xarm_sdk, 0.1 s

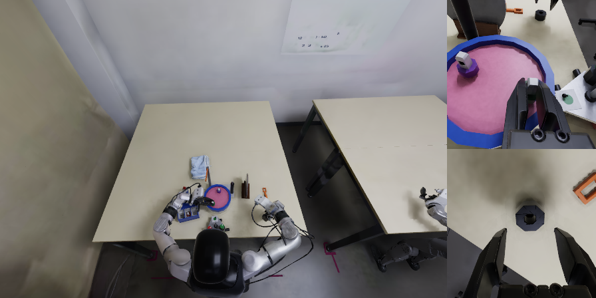R 253 -273 45, 6 10 -99, 72 -70 -2, 50. L 313 37 106, -2 -91 -41, -100 2 -1, 11. Camera -65 -41 1072, 62 1 -79, 0 -100 -2
right.set_servo_cartesian([253.4, -273.4, 45.4, -178.8, -6.5, 45.8])
right.set_gripper_position(528)
left.set_servo_cartesian([313.1, 37.3, 106.0, -179.2, -66.0, -91.9])
left.set_gripper_position(115)

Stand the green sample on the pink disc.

right.set_servo_cartesian([253.4, -273.4, 45.3, -178.8, -6.5, 45.7])
right.set_gripper_position(529)
left.set_servo_cartesian([313.5, 37.9, 108.8, -179.1, -66.1, -91.5])
left.set_gripper_position(0)
